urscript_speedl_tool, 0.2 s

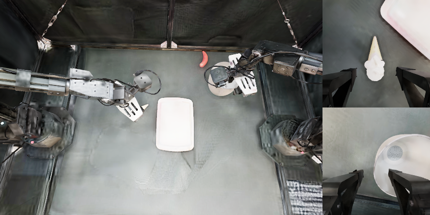R 279 653 336, -1 100 0, -21 0 98, 43. L -96 691 265, 24 95 18, 63 -1 -78, 60. Camera 769, 1 93 36, 100 -1 0

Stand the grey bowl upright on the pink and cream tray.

speedl(in_tool([-0.001, -0.001, 0.069, 0.00, 0.00, 0.00]), a=5) # right
rq_move(80) # right
speedl(in_tool([-0.002, 0.004, 0.000, 0.00, 0.00, 0.00]), a=5) # left
rq_move(0) # left
